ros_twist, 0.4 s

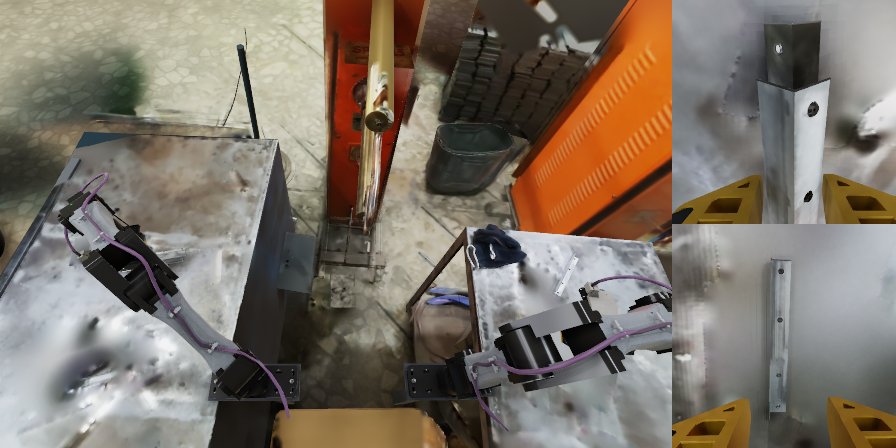R 79 -496 125, 16 -2 -99, -13 -99 0, 35. L 307 569 42, -2 -2 -100, 99 17 -2, 26. Camera -81 46 921, 49 -1 -87, 0 -100 1

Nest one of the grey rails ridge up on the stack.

right_twist: {linear: {x: -0.014, y: -0.015, z: -0.081}, angular: {x: -0.11, y: 0.20, z: -0.12}}
right_gripper: {position: 0.028}
left_twist: {linear: {x: -0.001, y: 0.018, z: -0.025}, angular: {x: -0.01, y: -0.01, z: 0.00}}
left_gripper: {position: 0.000}
